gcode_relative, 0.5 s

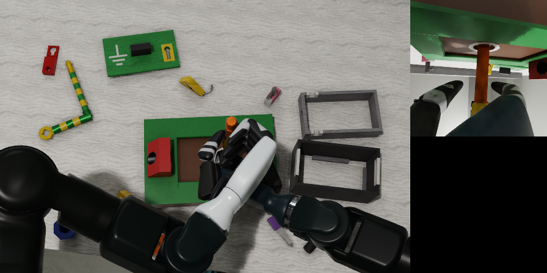R 495 -7 93, 81 36 -45, -42 91 -3, 38, tips -6 63 201, 0 116 198, -12 80 139, -35 88 135, -57 99 133. L 493 1 204, 79 46 -41, 52 -85 5, 16, tips -15 90 186, -7 160 172, 5 111 123, 28 117 119, 51 127 115. Camera 196 -3 1006, 33 5 -94, 14 -99 0

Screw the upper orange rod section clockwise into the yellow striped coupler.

T1 G91 G1 X4.3 Y1.4 Z-2.1 A0.0 B0.0 C0.0 S36.9
T2 G91 G1 X0.0 Y0.0 Z0.0 A0.0 B0.0 C0.0 S0.0
